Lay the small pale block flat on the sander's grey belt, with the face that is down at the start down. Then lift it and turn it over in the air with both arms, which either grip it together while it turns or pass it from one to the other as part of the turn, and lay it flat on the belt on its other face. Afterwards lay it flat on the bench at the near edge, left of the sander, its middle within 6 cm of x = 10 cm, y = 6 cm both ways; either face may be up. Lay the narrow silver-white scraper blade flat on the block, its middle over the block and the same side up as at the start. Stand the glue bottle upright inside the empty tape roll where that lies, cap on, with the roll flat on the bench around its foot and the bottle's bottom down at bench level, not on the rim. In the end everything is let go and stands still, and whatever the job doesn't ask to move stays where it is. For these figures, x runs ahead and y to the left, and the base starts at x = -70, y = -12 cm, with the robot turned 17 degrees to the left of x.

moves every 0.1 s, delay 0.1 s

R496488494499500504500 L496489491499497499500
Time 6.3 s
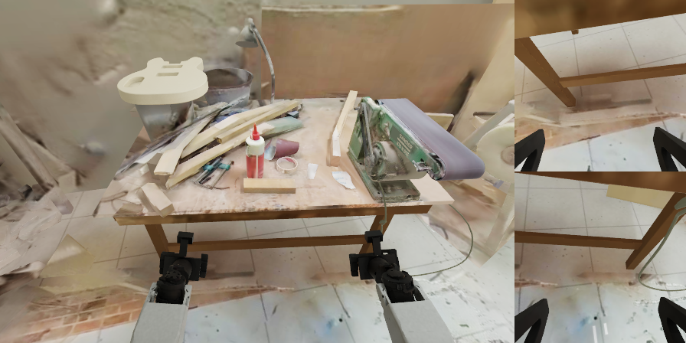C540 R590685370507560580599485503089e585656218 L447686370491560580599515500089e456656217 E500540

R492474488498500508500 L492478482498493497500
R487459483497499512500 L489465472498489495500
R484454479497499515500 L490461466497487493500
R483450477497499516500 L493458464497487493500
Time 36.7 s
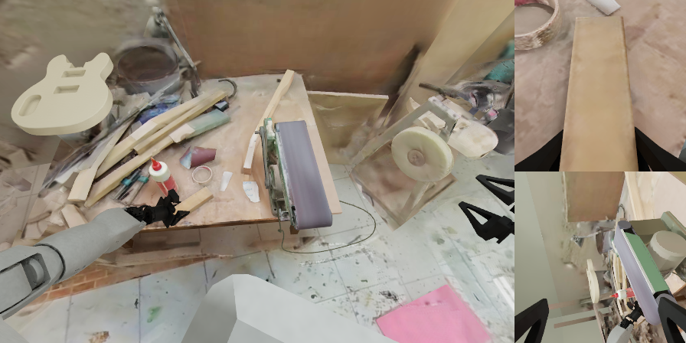C558 R615623314451526583513597478089e610630167 L427737355559566546561500421052e384620258 E524558

L500480500
L501469499
L494463503
L493474505
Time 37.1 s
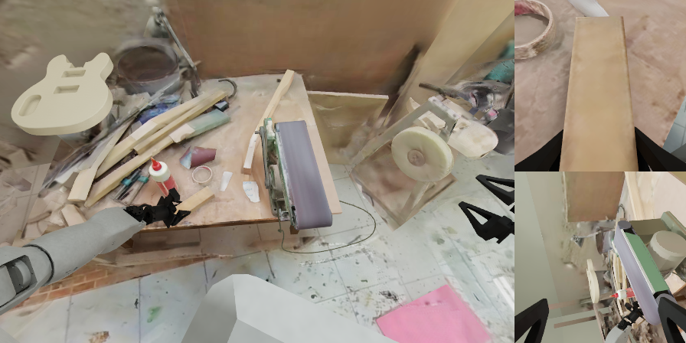C558 R615623314451526583513597478089e610630167 L429731354559566546562499421052e380616257 E524558

L496489503
L501495503
L503496502
L502495502
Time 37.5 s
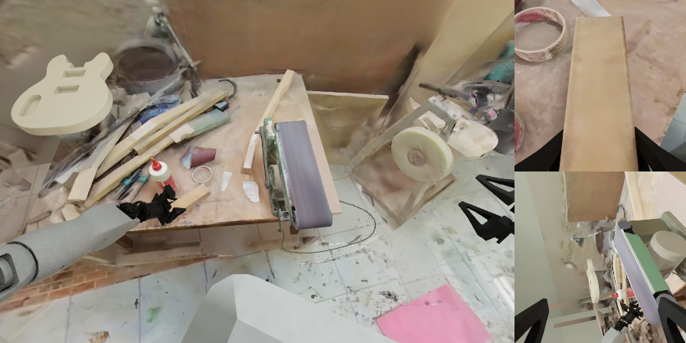C558 R615623314451526583513597478089e610630167 L426728354558567546562500421052e376612257 E524558

L502495503
L502495503
L501496502
L501496502
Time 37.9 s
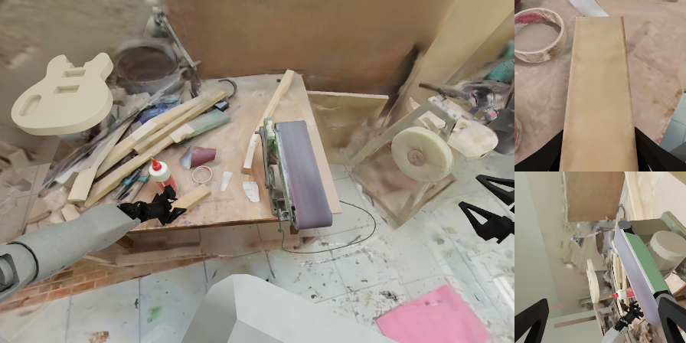C558 R615623314451526583513597478089e610630167 L426728354558567546562500421052e376612257 E524558

L500497502
L500497501
L500498501
hold
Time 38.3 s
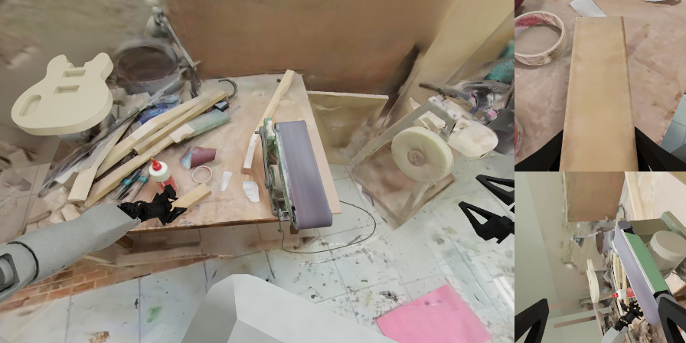C558 R615623314451526583513597478089e610630167 L427727354559567546562500421052e375612256 E524558

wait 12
L508487501500496500490
L516476502500491500490
L527461502500487499490
L530456501499484500490
L535453499499483499490
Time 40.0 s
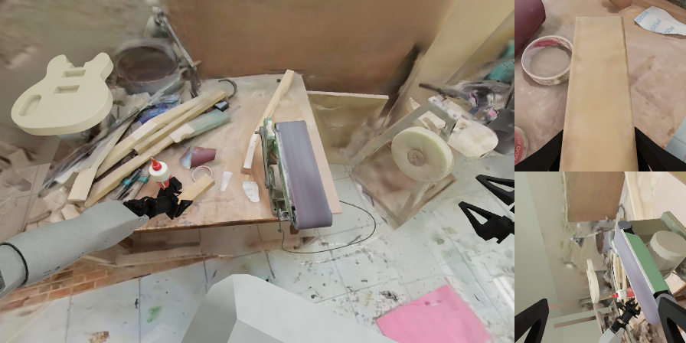C558 R615623314451526583513597478089e610630167 L434716358550566556574501433052e372609254 E524558

L537455496499484499490
L537455496499484499490e503507481
L538453500500483499490e511517480
L541454499500482498490
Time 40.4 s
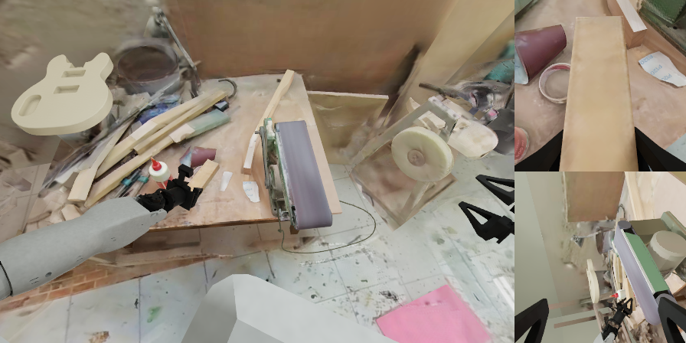C558 R615623314451526583513597478089e610630167 L446698360532566568589502455052e371608249 E524558

L542455497499483498490
L542452500500483498490
L541447506501483498490
L543447509502483498490
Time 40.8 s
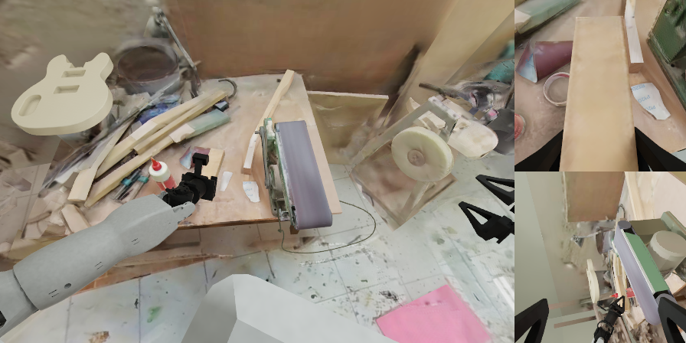C558 R615623314451526583513597478089e610630167 L460682359512568573598503481052e380620244 E524558

L544449508502482497490e574554489
L547455507501481498490e598559484
L550457506500478499490e660571459
L555460505500482499490e665562461
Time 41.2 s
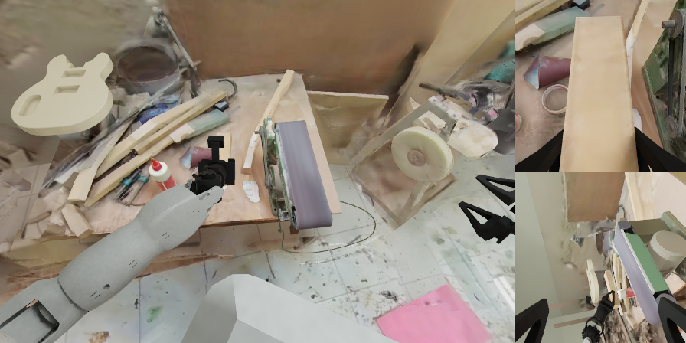C558 R615623314451526583513597478089e610630167 L472668363500566575600501499052e398634242 E524558

L563460506500486499490e665553468
L571457508500488499490e664545476
L562460507500490499490e651535478
L554466505499491499490e638527478
